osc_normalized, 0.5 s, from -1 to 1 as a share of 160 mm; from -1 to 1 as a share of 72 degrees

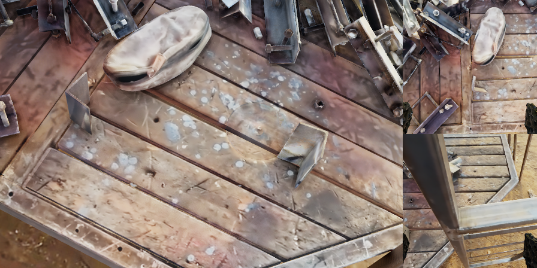R 281 -273 310, 82 1 -57, 1 -100 0, 94. L 280 269 318, 48 -2 -88, 0 -100 2, 94. Camera 1 -5 713, 43 10 -90, 48 -87 13

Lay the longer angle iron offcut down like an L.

[0.000, 0.000, 0.000, 0.000, 0.000, 0.000, -1.00, 0.222, -0.222, -0.011, 0.028, -0.249, 0.180, 0.27]
